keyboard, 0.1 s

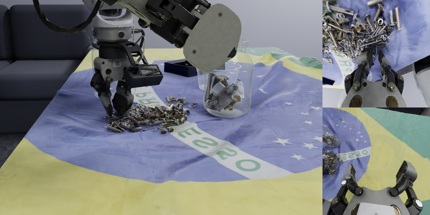R 52 61 429, 77 59 26, 31 2 -95, 121. L -100 250 791, -1 100 0, -84 -1 -54, 11. Camera 266, 0 29 96, 100 0 0

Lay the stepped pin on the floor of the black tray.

L> f1 x1
